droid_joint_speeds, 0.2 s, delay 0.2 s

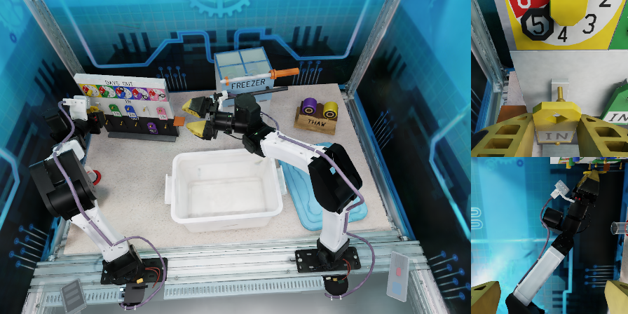R joints 37 108 78 28 -40 90, 366 111 300, 22 98 0, 0 0 -100, 73. L joints 27 110 70 16 33 13, 515 468 171, 93 -13 -34, -14 -99 -1, 29. Camera -183 2 945, 53 -3 -85, -5 -100 0

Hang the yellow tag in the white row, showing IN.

[0.00, 0.00, 0.00, 0.00, 0.00, 0.00, 0.20, -0.01, 0.02, 0.01, 0.03, 0.01, -0.02, 0.74]
